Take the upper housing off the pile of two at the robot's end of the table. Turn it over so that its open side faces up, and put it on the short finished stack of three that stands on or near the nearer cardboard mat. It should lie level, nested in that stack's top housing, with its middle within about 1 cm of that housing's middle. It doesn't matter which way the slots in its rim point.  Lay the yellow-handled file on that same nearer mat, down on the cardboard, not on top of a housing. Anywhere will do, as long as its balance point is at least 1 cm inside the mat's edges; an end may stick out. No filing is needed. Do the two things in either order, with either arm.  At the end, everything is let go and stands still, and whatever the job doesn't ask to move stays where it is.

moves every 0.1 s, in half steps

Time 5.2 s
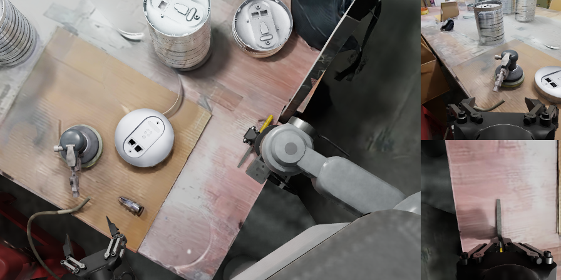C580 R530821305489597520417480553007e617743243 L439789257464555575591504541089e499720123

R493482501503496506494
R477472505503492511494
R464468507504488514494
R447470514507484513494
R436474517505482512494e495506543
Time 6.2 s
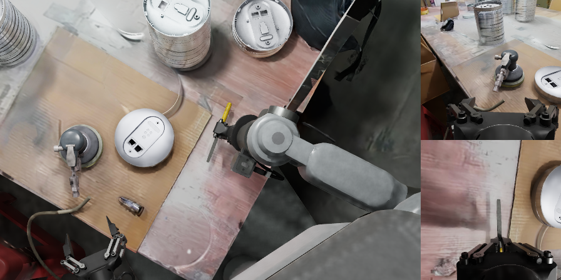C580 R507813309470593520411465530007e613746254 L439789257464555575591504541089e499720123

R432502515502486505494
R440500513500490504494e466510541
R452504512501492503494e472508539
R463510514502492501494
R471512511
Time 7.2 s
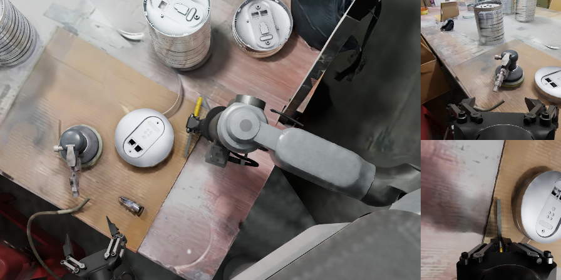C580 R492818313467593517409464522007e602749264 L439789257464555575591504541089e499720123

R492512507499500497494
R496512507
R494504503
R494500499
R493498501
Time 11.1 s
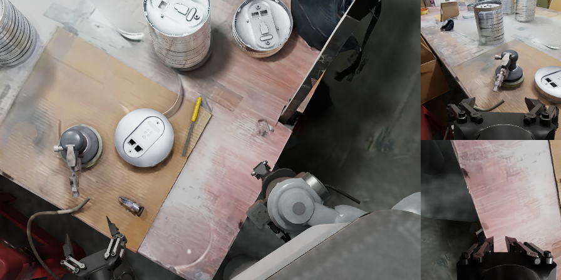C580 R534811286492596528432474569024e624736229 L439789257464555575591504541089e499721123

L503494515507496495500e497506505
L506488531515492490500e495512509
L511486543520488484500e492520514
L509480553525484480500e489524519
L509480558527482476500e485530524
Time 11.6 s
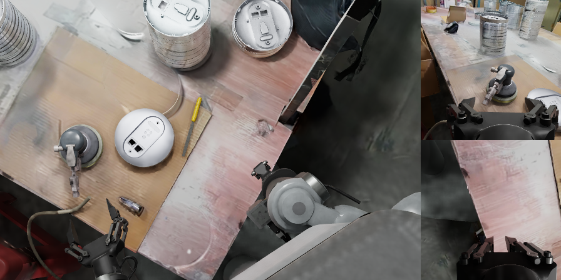C580 R534811286492596528432474569024e624736229 L440785265463548579587487548089e498724126

L509482562530478471500e483532527
L510486560530476466500e481534531
L511494559528474461500e479536534
L511506554524472456500e477536538
L518518551519472453500e476536539
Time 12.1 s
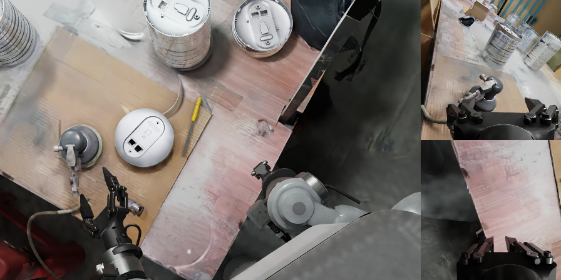C580 R534811286492596528432474569024e624736229 L442783280457541580557444559089e492733135

L525528546515474451500e475534541
L534538542511474451500e475532541
L542548535505476450500e475530541
L555554533500480450500e475528541
L559556526497484452500e476526539
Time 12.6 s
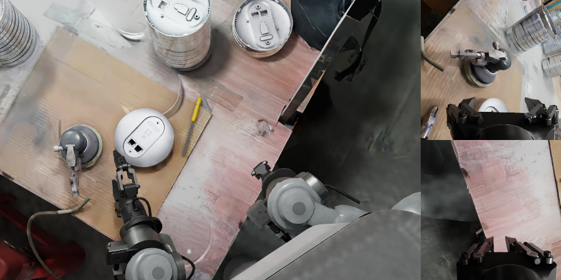C580 R534811286492596528432474569024e624736229 L451793289460554574515424563089e487741144

L566554521493486455500e478522536
L566548513491488458500e480518532
L564540513492492466500e482514529
L553534507492496473500e485512524
L541524504493498480500e489508517
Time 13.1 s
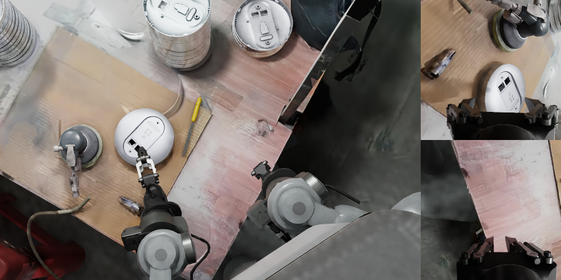C580 R534811286492596528432474569024e624736229 L468806292477572566481430569089e482745152

L522514501497498489500e494504510
L508504502e498502503
L503504499
hold
hold
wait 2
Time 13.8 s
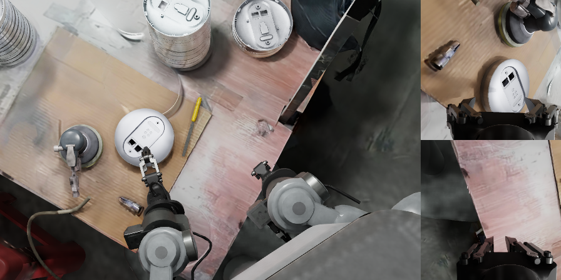C580 R534811286492596528432474569024e624736229 L470807292479573565478431569089e481746153

L500506500498500499460
L500510500498500499460
L499516502500500500460
L500518504500500500478e481502505
L501522503500500500489e477502508
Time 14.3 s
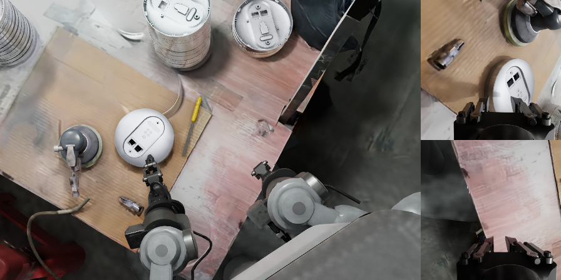C580 R534811286492596528432474569024e624736229 L470810292479573565477432569039e480746153

L498518503
L500520500
L497510501
L499508502
L500510504e484502507
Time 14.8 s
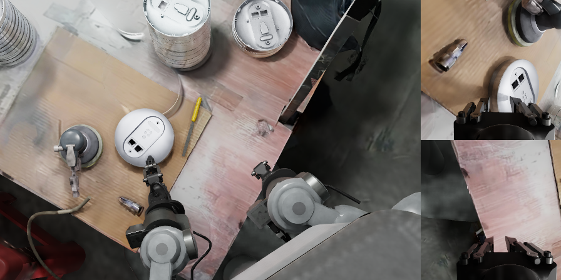C580 R534811286492596528432474569024e624736229 L470813292479573565478432569038e478746154

L500510504e482502508
L497510501
L500510500
L499510497
L500510496
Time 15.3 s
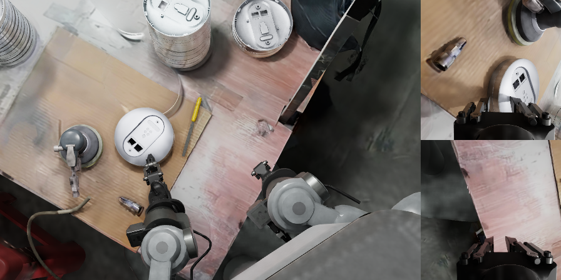C580 R534811286492596528432474569024e624736229 L470814293479572566478431569038e476746155

L500510496
L500510496
L500510496
L500510496
L500510496
L500510496
L502510492
L501510489
L503510486
L505512482
L503512481
L503512481
L504512480e489494491
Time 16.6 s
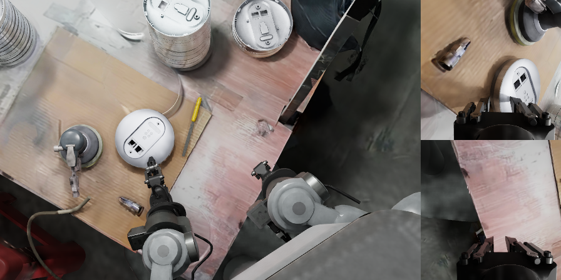C580 R534811286492596528432474569024e624736229 L471815291479572566478430568038e476746153

L504512480e487494491
L505512482
L506510485
L504506489
L502504492
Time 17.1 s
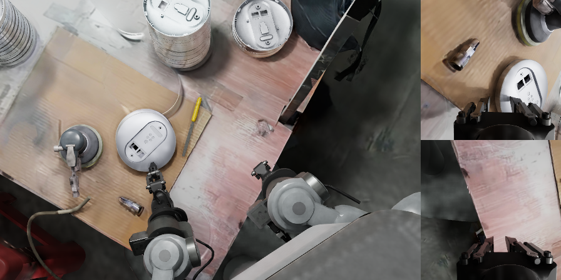C580 R534811286492596528432474569024e624736229 L471816289479573565478431569038e475744151

L500492496502500501500
L501484498507500504500
L501486498519500506500
L504496493527500508500
L502512483529500509500
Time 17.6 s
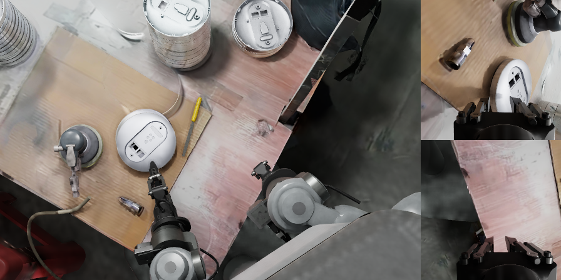C580 R534811286492596528432474569024e624736229 L472812289475559577482419556038e477742147

L502512485531500510500
L502514485526500510500
L503514486523500508500
L500512491519500506500
L498514495513500505500
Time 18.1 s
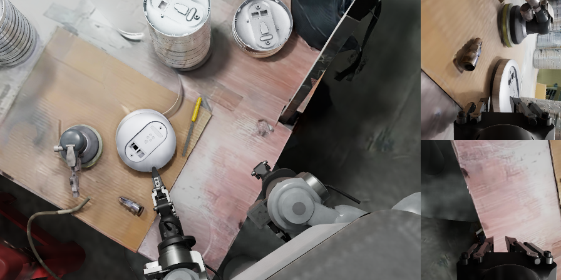C580 R534811286492596528432474569024e624736229 L472813287471537588489407535038e481741144

L499510497508500502500
L498506499
hold
hold
hold
hold
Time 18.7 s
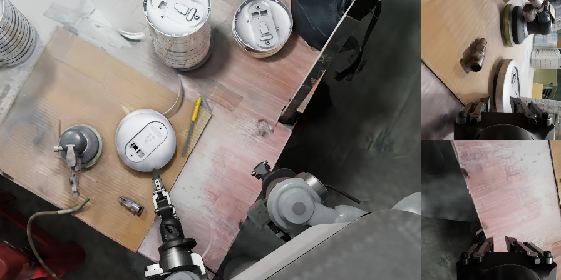C580 R534811286492596528432474569024e624736229 L472814286471535589490406533038e482741144

hold
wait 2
L499500511
L498502520
L498502520
L499502513
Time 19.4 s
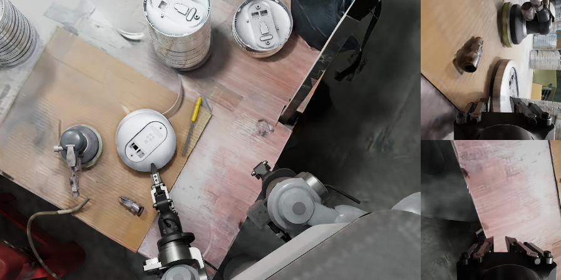C580 R534811286492596528432474569024e624736229 L471814290471534589489406533038e482743147

L500502512
L502502508
L503502504503500502491
L504502500503500502491e488502505
L504502497505500503465e485502503
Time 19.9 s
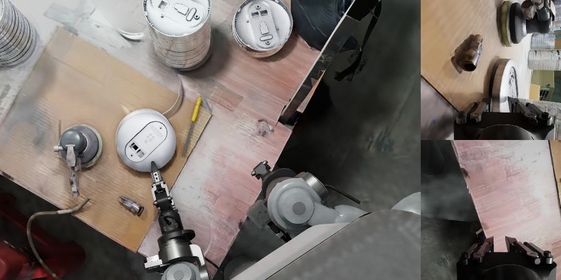C580 R534811286492596528432474569024e624736229 L471815291470533590490406531030e481743148

L504498497507502504470
L503500495507502504478
L501498494508500502479
L503500495506500501479
L502500497
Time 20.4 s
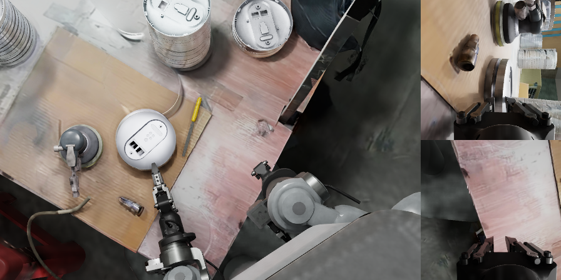C580 R534811286492596528432474569024e624736229 L471812291470524592493403523020e481744149

L502502497
L502502497
L502502497
L502502497
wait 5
L501488498
L502472497499502502490
L516446504500510509490
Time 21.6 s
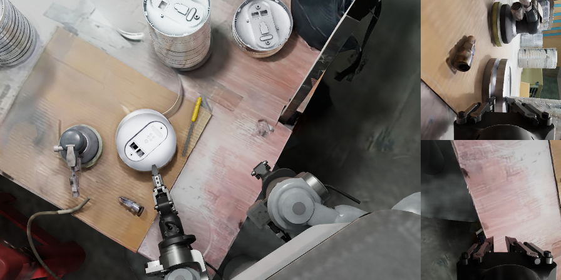C580 R534811286492596528432474569024e624736229 L472810290471526592495403525019e479742147

L531424515500518516490
L553412532498532524482
L565408543496544532484
L570404555498550537485
L572406560498550540485
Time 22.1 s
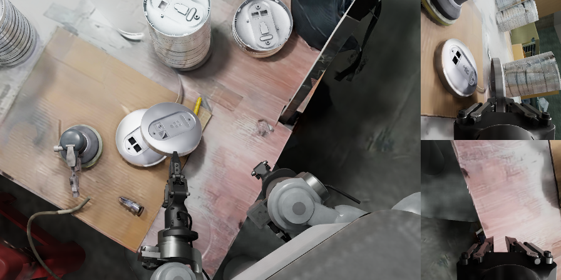C580 R534811286492596528432474569024e624736229 L486793297497529596531409528016e463739147

L568422558504544546490
L560432556511540550490
L553458550517534553490
L543468547522528556490
L539482545524526556490
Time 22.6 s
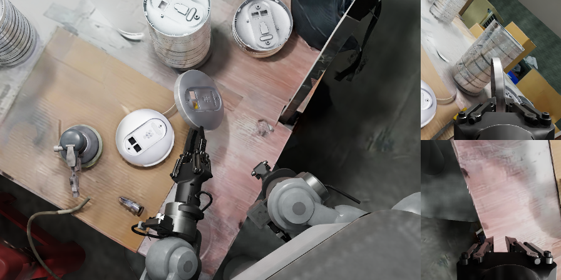C580 R534811286492596528432474569024e624736229 L500782309515521597576435503016e452742159

L541484546525526557490
L538486546525526557490
L539486545526526556490
L537488545525524557490
L539488545525524557490
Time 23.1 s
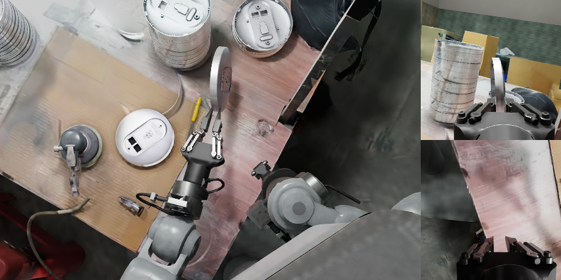C580 R534811286492596528432474569024e624736229 L509780319528511595595487473016e447744173

L539486545524526556490
L538486544524526556490
L537484545525526557490
L539486545525526557490
L539486545524526559490
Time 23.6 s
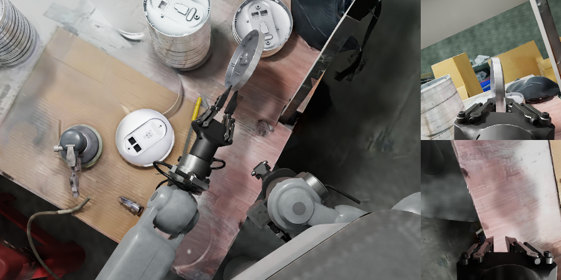C580 R534811286492596528432474569024e624736229 L519778330544511589578544456016e442743190

L539488545524524559490
L532494550527522558490
L526506553527522558490
L514522562529518559490
L504532571532514559490
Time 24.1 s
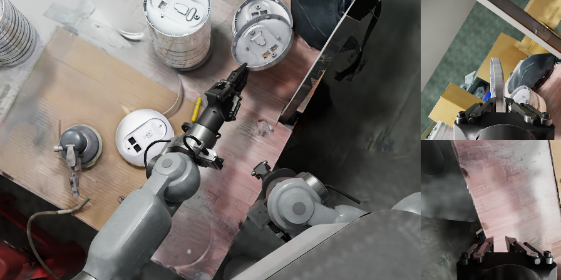C580 R534811286492596528432474569024e624736229 L525780343553515584534586463016e440740209

L501544573531512556490
L499550577530510553490
L505548574526508544490
L510546569519506536490
L512534552512504525490
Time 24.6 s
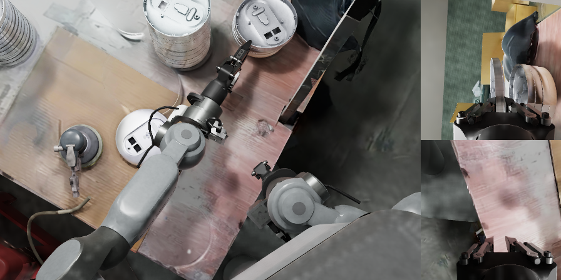C580 R534811286492596528432474569024e624736229 L528792359553517583495598483016e448737228

L510522540506502515490
L505510523503500506490
L500500512
L500496504
L503494504
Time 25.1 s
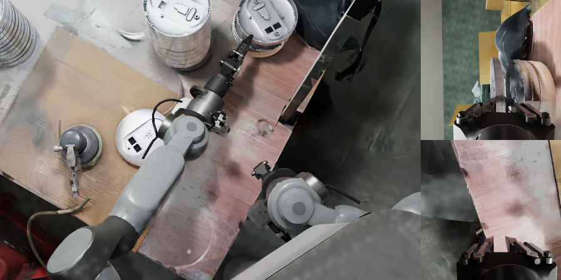C580 R534811286492596528432474569024e624736229 L529794363553518583490598485016e452737232

L503494504
L503492504
L503494504
L503494504
L503496504
L501496503
L502496501
L502496501
L501496503
L501496503
L501496503
L501496503
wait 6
L497506498
L492514498
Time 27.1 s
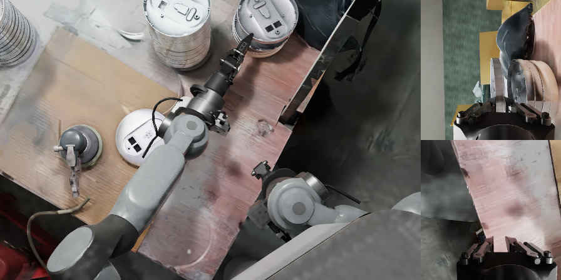C580 R534811286492596528432474569024e624736229 L528794363553517583490598486016e452737233

L494522499
L497528498
L500526496
L498526495
L497520496
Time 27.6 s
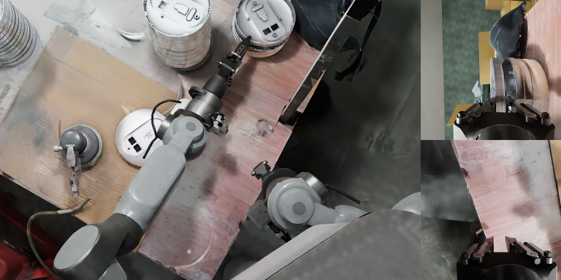C580 R534811286492596528432474569024e624736229 L528799363553517583490598486016e455737233

L500518496
L500512496
L500510496
L499506497
L501506498
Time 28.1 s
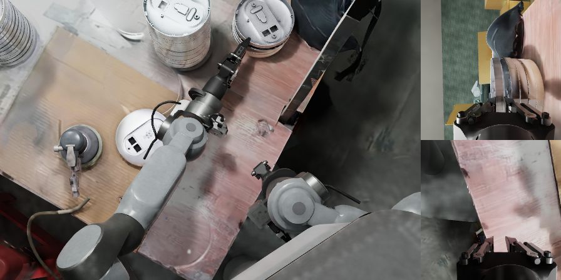C580 R534811286492596528432474569024e624736229 L528800363553518583490598486016e456738233

L502504497
L502504497
L500504496
L500504496
L500504496
L499504497
L499504497
L499504497
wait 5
L500496500497500501514
L500492500496500503508
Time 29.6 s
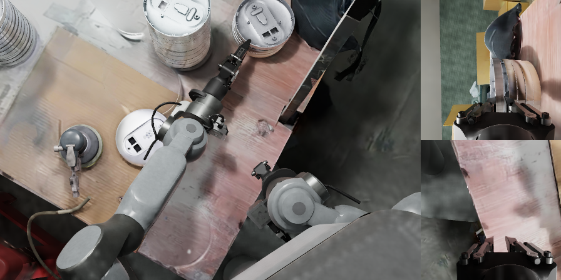C580 R534811286492596528432474569024e624736229 L528801362553519583489598484020e455737233

L501488503489500508511
L502488505480500512505
L503484506476500514506
L508484507475502516500
L507486504475502516500
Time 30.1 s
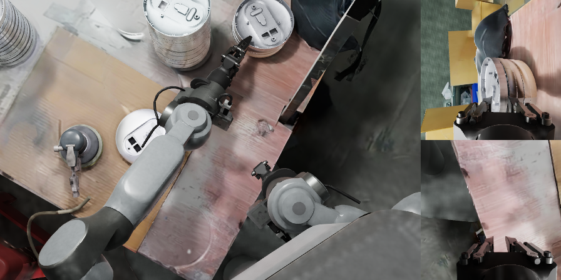C580 R534811286492596528432474569024e624736229 L527801363549543576477590464030e449733237

L504490505475500516500
L509492505477500517500
L509492505478502515500
L505492503479502513500
L501494503482500513500
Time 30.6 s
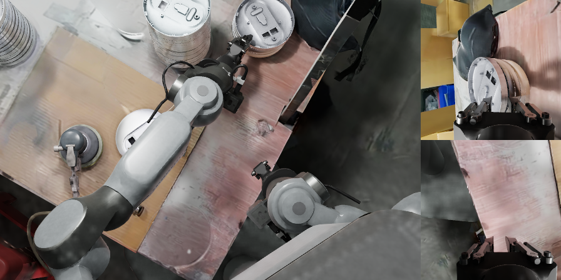C580 R534811286492596528432474569024e624736229 L528801363542563565466578447030e449727244

L502496501486500508500
L499500497490500506500
L490500492494500506500
L491496488496500503500
L490484481
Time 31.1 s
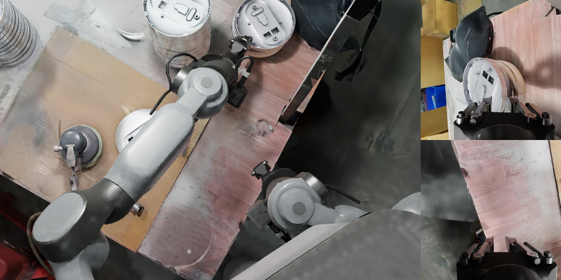C580 R534811286492596528432474569024e624736229 L527800361539570560462571441030e448724246

L485476478
L479458468505500498500
L475444459510500494500
L475442454512500491500
L481442455512500491500
